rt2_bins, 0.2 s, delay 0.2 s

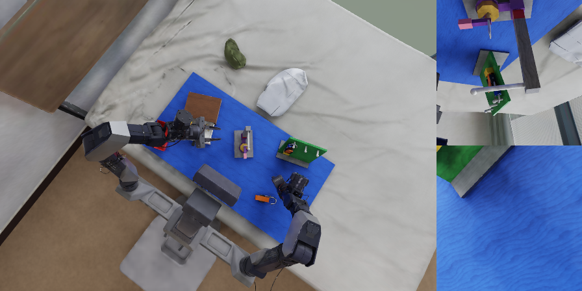R 349 -247 121, 22 27 -94, -42 -84 -35, 48. L 358 98 334, 55 -69 -47, 82 57 11, 35. Camera 208 -14 1204, 13 9 -99, 55 -83 -1

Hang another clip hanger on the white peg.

0 107 125 124 134 163 97 123 128 128 128 128 128 128 159
